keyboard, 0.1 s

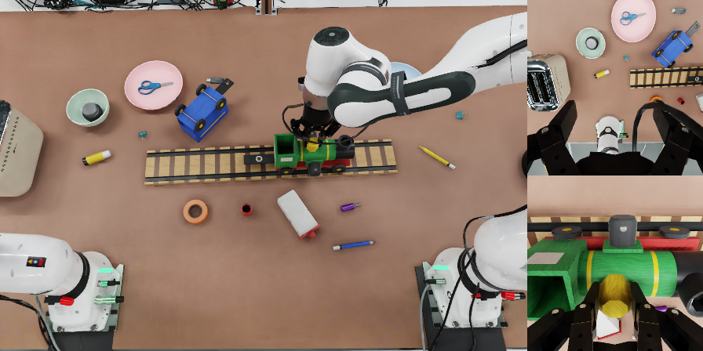R 131 903 453, 0 98 -19, 100 1 4, 36. L -472 494 603, 0 100 0, 100 0 0, 87. Camera 1035, -1 93 36, 100 1 0

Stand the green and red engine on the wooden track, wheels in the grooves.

R> x36
